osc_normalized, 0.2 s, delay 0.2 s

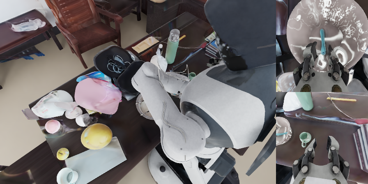R 230 -480 133, 86 14 -50, 17 -99 0, 35. L 255 -176 41, 24 -38 -89, -94 -31 -12, 34. Camera 15 410 982, 38 -33 -87, -65 -76 0

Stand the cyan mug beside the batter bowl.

[0.000, 0.000, 0.000, 0.000, 0.000, 0.000, 0.42, 0.020, 0.163, 0.139, -0.006, -0.004, 0.036, 0.44]
